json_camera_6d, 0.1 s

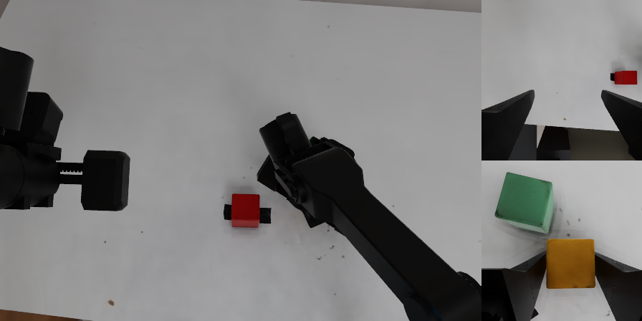R 134 62 674, 25 13 96, 81 51 -28, 53. L -212 25 473, 2 7 100, 100 3 -2, 86. Camera 660, 0 -44 -90
{"right": {"position": [0.134, 0.062, 0.674], "rotation": [0.524, -0.851, -0.023, 0.813, 0.508, -0.285], "gripper": 0.053}, "left": {"position": [-0.212, 0.025, 0.473], "rotation": [0.033, -0.997, 0.072, 0.999, 0.032, -0.018], "gripper": 0.086}}

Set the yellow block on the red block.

{"right": {"position": [0.133, 0.063, 0.673], "rotation": [0.524, -0.852, -0.017, 0.813, 0.506, -0.288], "gripper": 0.011}, "left": {"position": [-0.212, 0.025, 0.473], "rotation": [0.034, -0.997, 0.071, 0.999, 0.033, -0.019], "gripper": 0.086}}
